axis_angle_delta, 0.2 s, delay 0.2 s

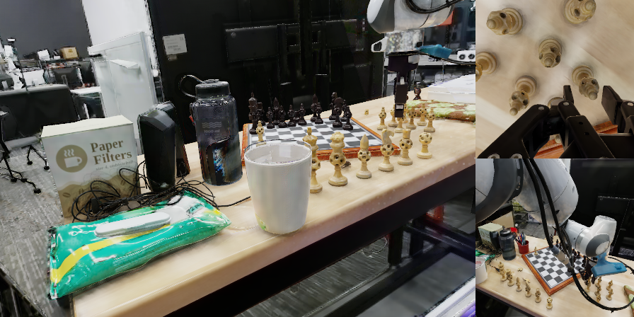R 458 -253 59, 0 1 -100, -58 82 1, 36. Camera -72 584 266, 83 -46 -33, -51 -85 -9

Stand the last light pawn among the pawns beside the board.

position: 1.4 5.8 5.8; rotation: -0.64 0.45 0.62 0.4; gripper: 3.5
